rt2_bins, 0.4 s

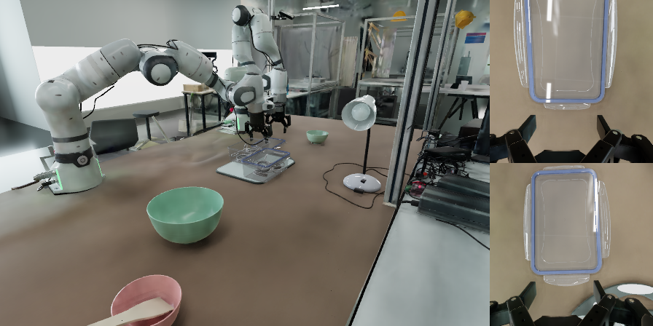R 313 231 44, -2 22 -98, 100 8 -1, 84. L 293 456 45, 0 -1 -100, -100 -9 0, 87. Camera 1078 -961 465, -55 76 -36, 81 58 -1

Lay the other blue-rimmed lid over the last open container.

0 128 127 128 128 128 128 11 128 128 128 128 128 128 1
